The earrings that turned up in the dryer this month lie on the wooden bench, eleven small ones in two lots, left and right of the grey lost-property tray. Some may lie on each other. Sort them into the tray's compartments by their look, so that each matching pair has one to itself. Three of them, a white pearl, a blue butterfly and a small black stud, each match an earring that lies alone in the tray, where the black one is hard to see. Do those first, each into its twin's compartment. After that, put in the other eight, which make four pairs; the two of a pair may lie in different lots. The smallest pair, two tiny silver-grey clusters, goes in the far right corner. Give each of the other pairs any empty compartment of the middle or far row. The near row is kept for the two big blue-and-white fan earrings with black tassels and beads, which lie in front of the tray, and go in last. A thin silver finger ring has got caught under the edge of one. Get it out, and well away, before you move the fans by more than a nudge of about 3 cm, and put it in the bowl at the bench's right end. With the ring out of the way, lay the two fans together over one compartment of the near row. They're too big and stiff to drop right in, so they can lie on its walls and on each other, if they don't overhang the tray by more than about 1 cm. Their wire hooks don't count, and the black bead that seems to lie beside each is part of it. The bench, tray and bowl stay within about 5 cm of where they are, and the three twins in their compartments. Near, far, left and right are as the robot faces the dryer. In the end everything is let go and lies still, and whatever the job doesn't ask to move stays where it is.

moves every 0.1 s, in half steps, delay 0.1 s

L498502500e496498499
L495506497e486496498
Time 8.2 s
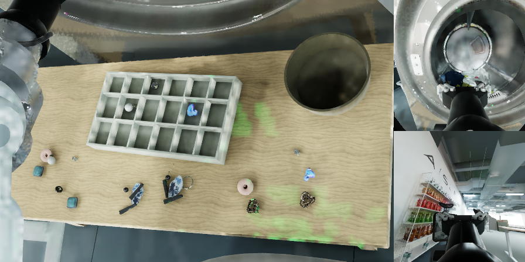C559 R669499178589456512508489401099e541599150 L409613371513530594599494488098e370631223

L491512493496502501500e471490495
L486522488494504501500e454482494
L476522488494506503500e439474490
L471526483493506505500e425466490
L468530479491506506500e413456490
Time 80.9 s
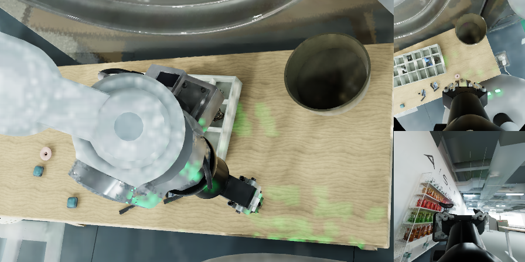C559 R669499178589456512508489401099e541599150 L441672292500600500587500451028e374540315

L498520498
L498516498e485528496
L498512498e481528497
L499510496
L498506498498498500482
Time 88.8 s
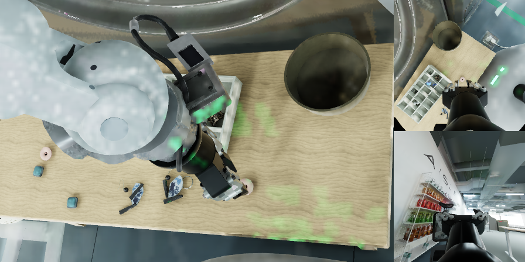C559 R669499178589456512508489401099e541599150 L438671298500600499544499410033e388520313

L495530497
L496522499e487530508
L496516501e483528505
L500510498
L498506500
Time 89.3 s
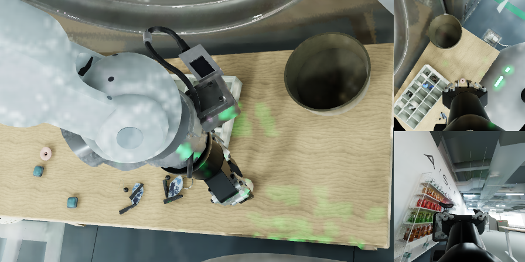C559 R669499178589456512508489401099e541599150 L438676298499600499544499410033e388526315

L500504502502498500482
L501502504502498500482
L498502502500500500487
L498500500500500500495
L498492502500498500495
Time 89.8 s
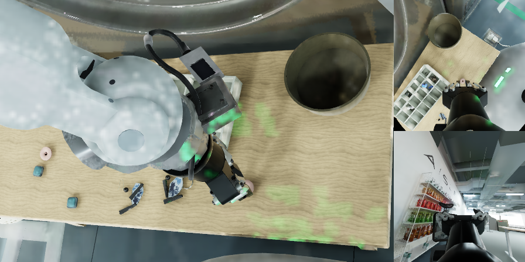C559 R669499178589456512508489401099e541599150 L438677298499600499544500410021e388526315

L498484502500498500495
L498454502500500500505
L503428504
L506446509
L504476511
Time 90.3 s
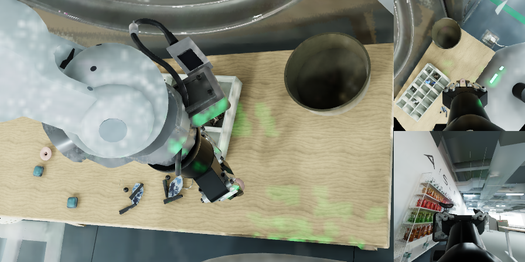C559 R669499178589456512508489401099e541599150 L437669297499600498545499411021e386521313

L501494504
hold
hold
L481490517
L463482535500504500500
L448482553
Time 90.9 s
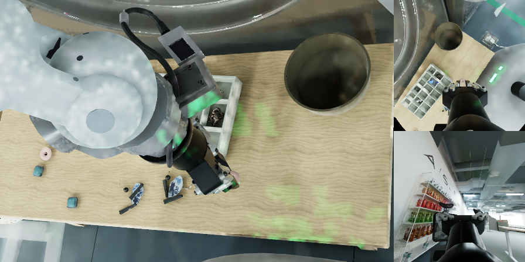C559 R669499178589456512508489401099e541599150 L436666299499600498543499410021e383517312

L445486560e484454476
L449490557502500500500e503452479
L450490563504504501500
L450492565
L451496555e502474487
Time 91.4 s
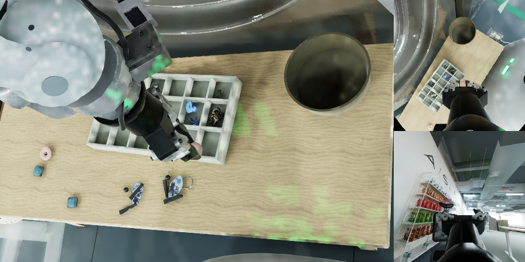C559 R669499178589456512508489401099e541599150 L423664311499600498541499409021e378510308

L451498555502500500500e512472488
L445496560504506501500
L451496559
L454502550e502494498
L457506548502502500500e510496500
